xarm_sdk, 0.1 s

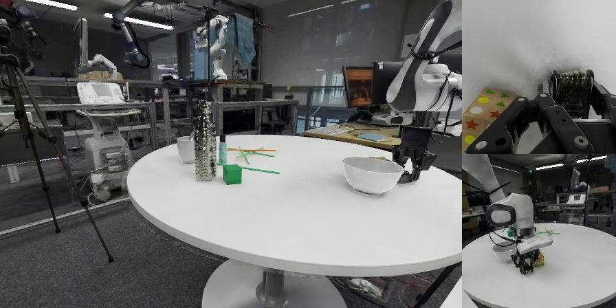R 383 -251 18, 0 0 -100, -93 36 0, 46. Camera 106 644 285, 80 -54 -27, -55 -83 1
arm.set_servo_cartesian([383.0, -250.7, 17.7, 179.9, 0.0, -111.3])
arm.set_gripper_position(447)

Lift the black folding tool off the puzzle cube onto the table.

arm.set_servo_cartesian([381.1, -249.6, 17.7, 179.9, 0.0, -111.6])
arm.set_gripper_position(50)
